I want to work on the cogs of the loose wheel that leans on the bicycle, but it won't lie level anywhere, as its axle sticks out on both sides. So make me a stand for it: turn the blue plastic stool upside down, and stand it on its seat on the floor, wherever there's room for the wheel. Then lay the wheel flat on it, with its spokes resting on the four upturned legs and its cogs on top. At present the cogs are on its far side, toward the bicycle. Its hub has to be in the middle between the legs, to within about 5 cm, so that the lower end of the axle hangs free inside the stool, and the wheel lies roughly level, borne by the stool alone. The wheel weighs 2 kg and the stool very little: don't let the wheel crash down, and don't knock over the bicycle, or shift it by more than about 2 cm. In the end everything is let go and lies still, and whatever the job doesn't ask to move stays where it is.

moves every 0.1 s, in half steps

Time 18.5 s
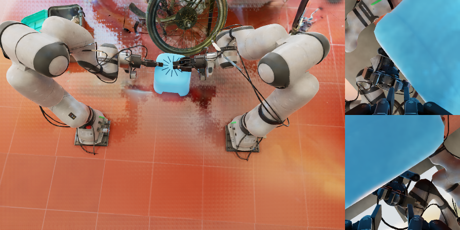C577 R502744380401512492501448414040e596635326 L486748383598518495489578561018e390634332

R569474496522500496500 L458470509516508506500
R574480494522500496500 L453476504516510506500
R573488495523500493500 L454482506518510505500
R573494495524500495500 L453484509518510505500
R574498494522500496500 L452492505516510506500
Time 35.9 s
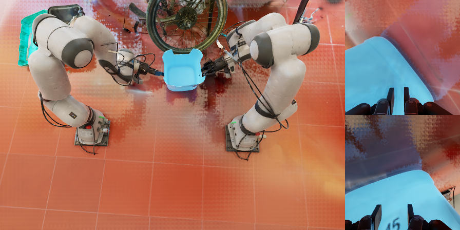C577 R545786386416549476505463407040e596646348 L487788386585552498458570557018e405645348

hold
hold
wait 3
R518490505498504501500 L485484505505496497500
R538484511498508501500 L468472511512494492500
R558480526498512501500 L454454519515492491500
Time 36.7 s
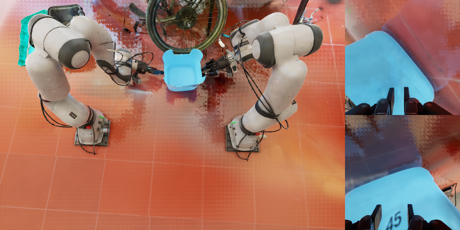C577 R549783388415548479501462407040e598645347 L484783388587549503459569560018e403643346

R563484536498512501500 L454450528516490492500
R557488542496510502500 L462448536514490493500
R549490548496510500540 L467450533514492493540
R547494553498510501540 L467452538514492493540
R546494556498508501540 L469452541514492493540
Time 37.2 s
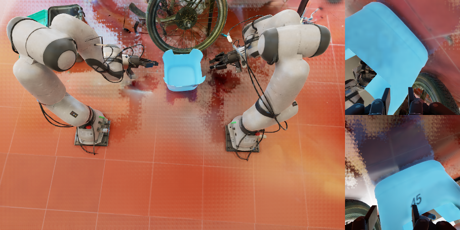C577 R562779400412547488492461408058e603645349 L476770398590541516460563566034e394637339

R546492556498508501536 L471450538513492494540
R543490559498508501526 L472450540513492494540
R540490556499508503517 L471452542513492494540
R540490556499506503508 L475454541513492494533
R541490558499506503500 L474454543512492492524
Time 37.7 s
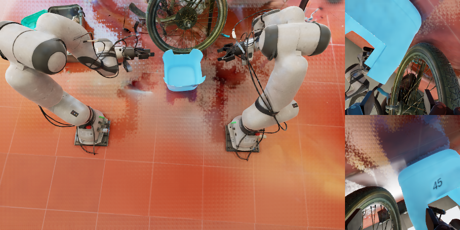C577 R572775415410544494486460409089e607648353 L471756409591532527459557571078e388634334

R539486559499506503500 L474452543512494492515
R536486558500506504500 L475454545514494493507
R539486559500506504500 L476456547514494493500
R539486559500506504500 L476456547513492494500
R537482560501504506500e527522525 L474458548512492492500
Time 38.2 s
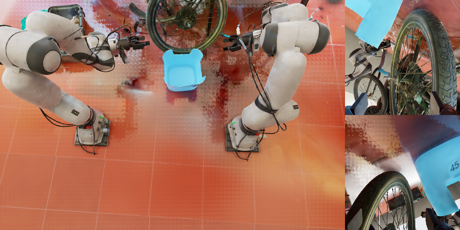C577 R580770430408540499483460410089e610653359 L466743422591521535459551575089e384633332

R534480559502504508500e529526524 L474456548514492491500
R535482561502504508500 L474460548514492491500
R532480560502504508500 L473464550512492492500
R527480558502502508500 L474468552512494492500
R526482552500502509500 L476474547512494492500
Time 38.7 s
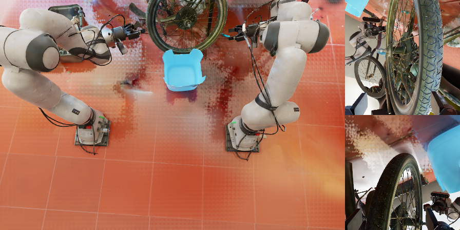C577 R588763445405533503484460410089e616659364 L460732434590508543458546579089e382633333

R522488538501502506500 L482486533508496494500
R509494529502500508500 L490494527506496493500
R499494522502498510500 L494498529504498494500
R499498522502498510500 L494502529504498494500
R505500520502500508500 L496502524503498496500
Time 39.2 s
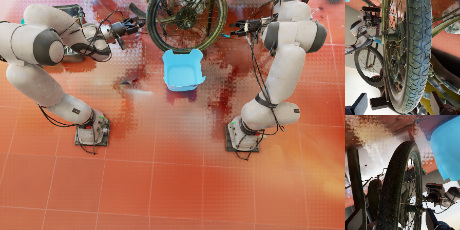C577 R589760451403525503487461409089e619664368 L459729442589500545460544580089e384635339

R504498514501500506500 L495500518503498496500
R503498512500500504500 L494502516
R504500514500500504500 L494504516501498497500
R502500514502500504500 L494504516501498497500
R502502514503500505500 L496502515502498495500
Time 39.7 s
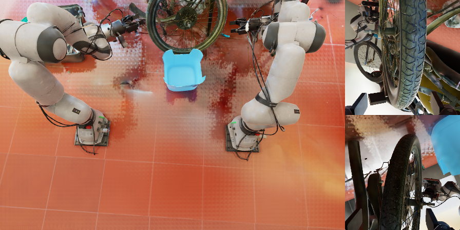C577 R589758454402520503490462408089e620667370 L459728446589496545461544581089e385636342

R503504507 L494504511
R504506505 L495506504
R505506502 L496506500
R503504501 L496504500
R503506501 L496504500
R503506501 L496504500
